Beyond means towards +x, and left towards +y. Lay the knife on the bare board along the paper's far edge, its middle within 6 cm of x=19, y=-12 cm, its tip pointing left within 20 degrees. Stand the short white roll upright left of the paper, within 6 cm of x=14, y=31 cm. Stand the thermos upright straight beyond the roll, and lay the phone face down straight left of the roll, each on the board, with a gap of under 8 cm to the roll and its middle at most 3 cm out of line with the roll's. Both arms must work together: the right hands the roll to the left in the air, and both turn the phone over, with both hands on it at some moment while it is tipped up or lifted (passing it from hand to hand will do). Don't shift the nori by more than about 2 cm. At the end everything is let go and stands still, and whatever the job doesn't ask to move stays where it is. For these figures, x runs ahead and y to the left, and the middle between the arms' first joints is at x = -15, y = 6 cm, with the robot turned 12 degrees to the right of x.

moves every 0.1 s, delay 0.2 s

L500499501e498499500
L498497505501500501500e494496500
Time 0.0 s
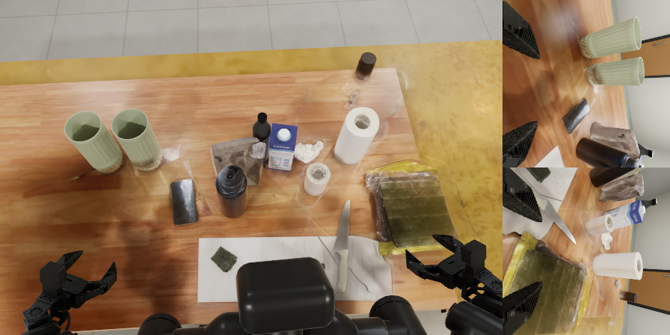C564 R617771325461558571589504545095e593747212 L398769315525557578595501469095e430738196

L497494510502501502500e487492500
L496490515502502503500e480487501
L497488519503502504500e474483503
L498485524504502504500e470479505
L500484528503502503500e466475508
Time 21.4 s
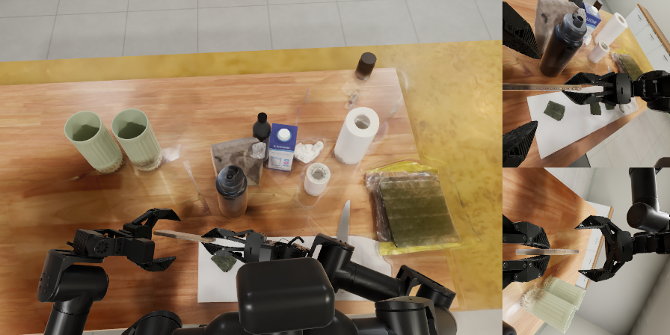C564 R467757319403514518509449586010e610749275 L457754320567571522487540409095e398731224

R501501502551493488492
R501500502552492488492
R501499503552492488492
R501499504552493489492
R500498503551492489492
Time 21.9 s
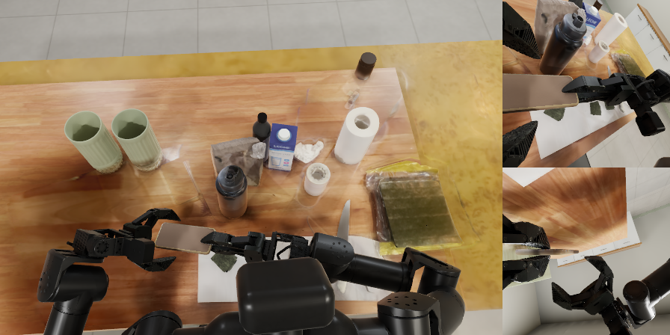C564 R467758319403515518488402517010e613742284 L457754320567571522487540409095e398731224

R500498501529495494492
R500497503508499499492
R500498502
R500498502
R500498502
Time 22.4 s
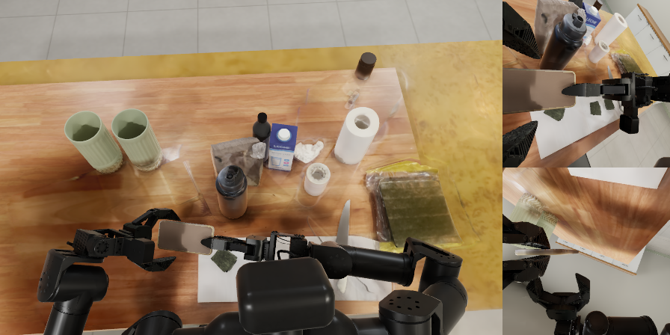C564 R467758319403516518479409463010e614739289 L457754320567571522487540409095e398731224

R500498502
R500498501
hold
hold
hold
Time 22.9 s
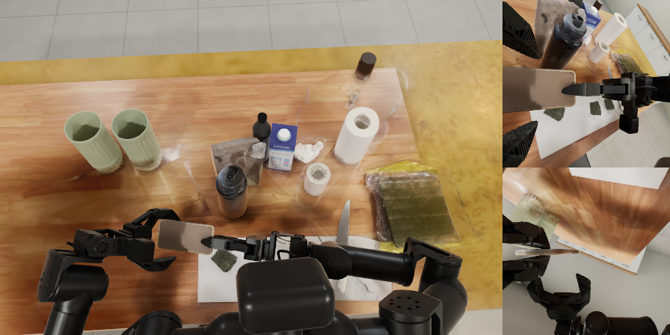C564 R467757320403515518479410463010e614739289 L457754320567571522487540409095e398731224

L502507503500499500500
L503513506
L503516504499499499500
L502514504
L502511503
L502509502499499500500
L501506503
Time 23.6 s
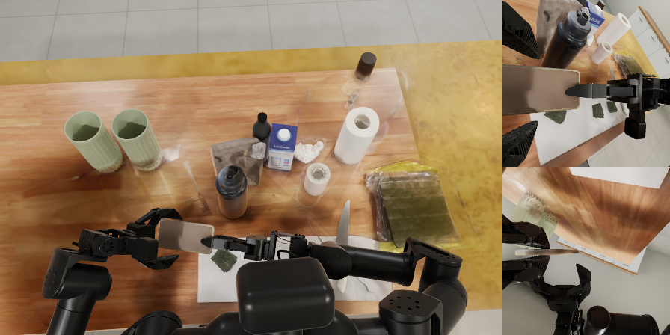C564 R467757320403515518479410463010e614739289 L458760322567571523489540409095e398731224

L501506502
L500506502
L501505502
L501505503
L501504502500500499500
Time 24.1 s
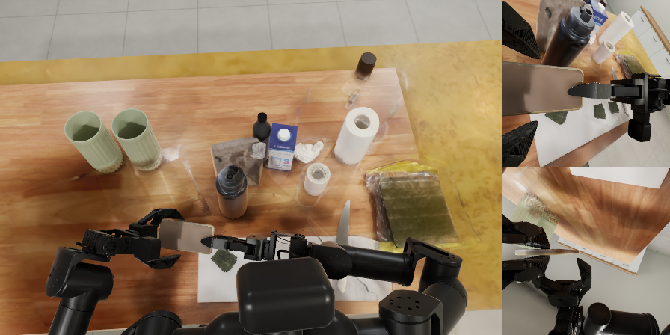C564 R467757320403515518479410463010e614739289 L459762323567571524490540409095e398731224

L500502501
hold
hold
hold
L501500500500499500471
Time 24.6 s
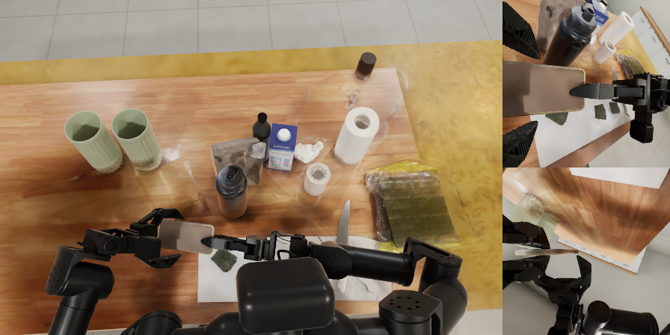C564 R467757320403515518479410463010e614739289 L459763324567570524490540409095e398731225

L501500500500500500471
L500500500500500500475
L500501500500500500487
L500501500500500500487
L500500500499500500487
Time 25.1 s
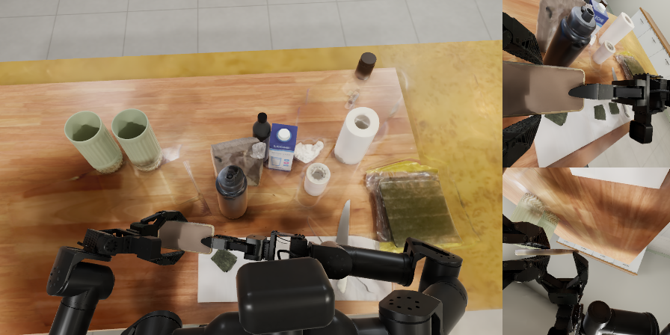C564 R467757320403515519479410463010e614739289 L459763324567570524490540409080e398732225

hold
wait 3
R501500499500500500540
R503500499500500500540
R504500499500500500540
R505502500500500500540
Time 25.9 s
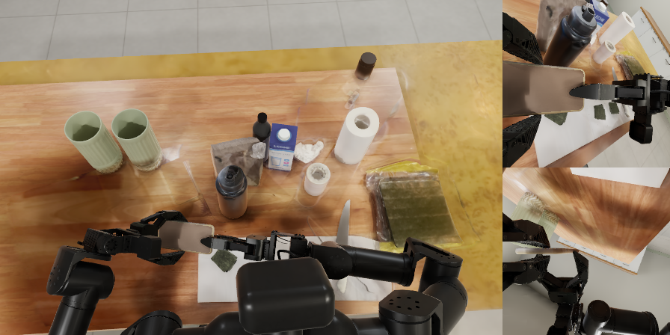C564 R467756320403514518480410462033e615738289 L459763324567570523491539408080e398732225

R505502499500500500540
R504502500499500499539
R502502500499500499526
R501502500500500499513
R501503500
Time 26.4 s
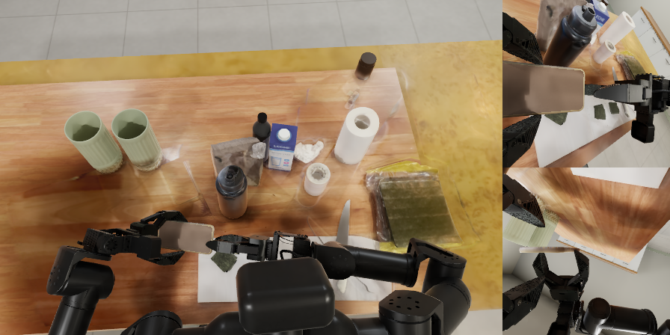C564 R469756320403514518480409463086e616738288 L459763324567570523491539408080e398732225

R501503500
R501503500
R500502500
hold
hold
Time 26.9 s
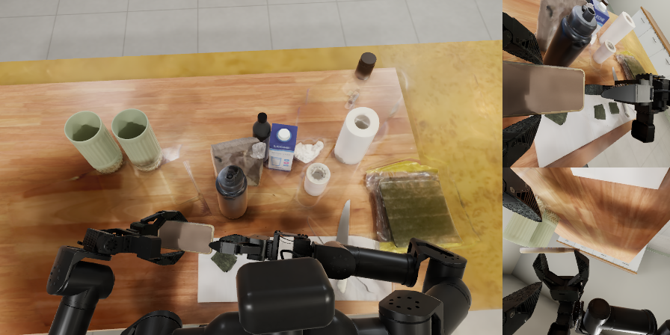C564 R469756320403514518480410463095e616738288 L459763324567570523491539408080e398732225

hold
Re500500499
R501501500498501501500e501500499
R502501501496501501500e502499500
R504501501493500501500e503497500
R506501504492501502500e504496500
R507500507491502503500e505495500
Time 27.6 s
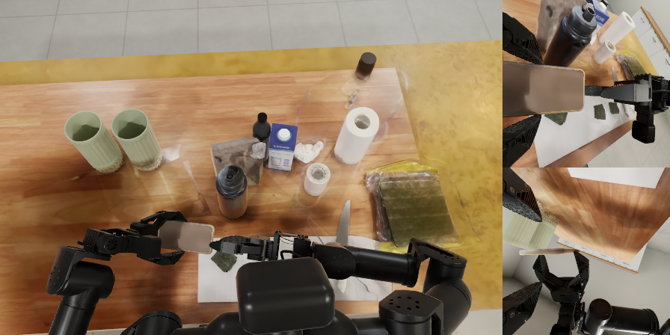C564 R469757319403515517480407468095e617737288 L459763324567570523491539408080e398732225

R508502507489502503500e505494501
R509501508487502503500e506493501
R511501510486503503500e507492500
R513501512485504504500e508492500
R514501515484505504500e508491500
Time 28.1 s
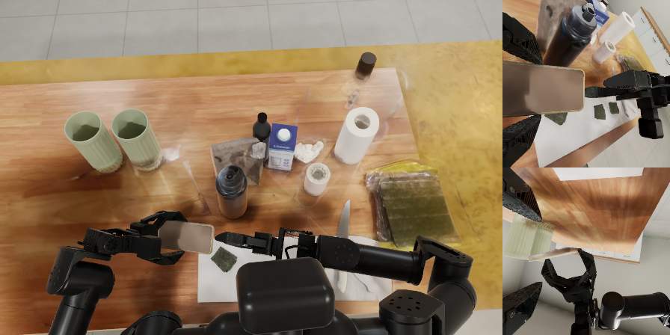C564 R473757322403514517484402489095e619734288 L459763324567570523491539408080e398732225

R516502517483506504500e508490500
R517500520483507505500e509490500
R519501523482508505500e509489499
R520502525482509506500e509489499
R523502527481511506500e509488499
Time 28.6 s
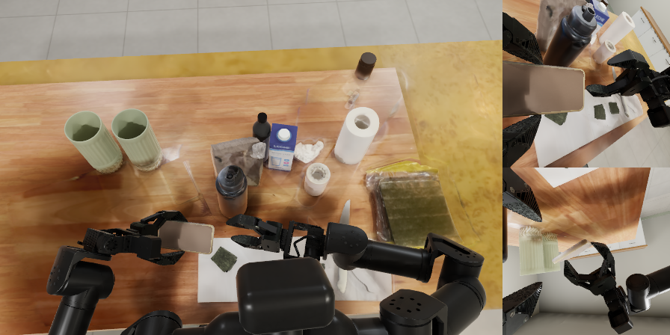C564 R479757329403513522492402519095e623730288 L459763324567570523491539409080e398732225

R525504529480512506500e509488498
R527503531481512506500e509488498
R529504532481513506500e509488498
R531505534481514506500e509487498
R533507534481515506500e509487497
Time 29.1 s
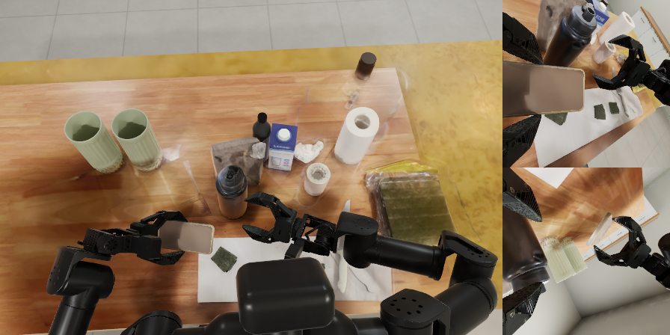C564 R492758345408513537511418556095e627724288 L459763324567570523491539409080e398732225

R536509535482516506500e508488497
R538510533482516506500e508488496
R540512532482517506500e508488496
R541512531483517506500e508488496
R542513528484517506500e507488496
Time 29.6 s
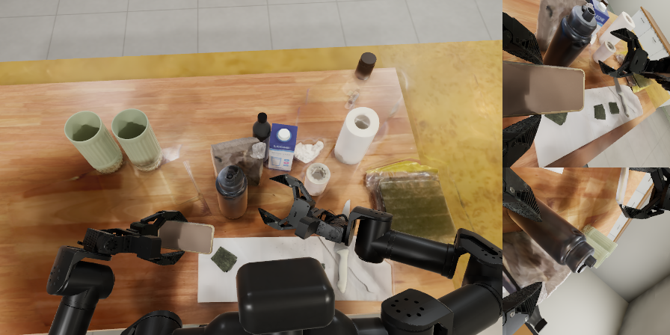C564 R506761360418519554535441573095e631719286 L459763324567570523491539409080e398732225

R543513526484517505500e507488495
R542514523485517505500e507489495
R542513521486517505500e506490495
R540514517486516504500e506490495
R539514514487515504500e505490495
